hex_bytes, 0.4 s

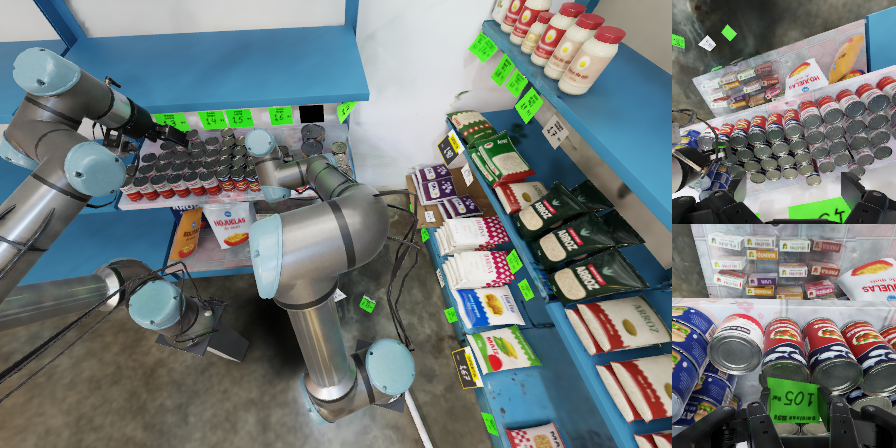R -218 755 749, -6 83 55, -99 -1 -11, 47. L -442 515 599, 10 87 48, -98 -1 22, 88. Camera 1453, 0 84 55, 100 0 0

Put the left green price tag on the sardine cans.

7F78037F9800800800018800800800800800800000
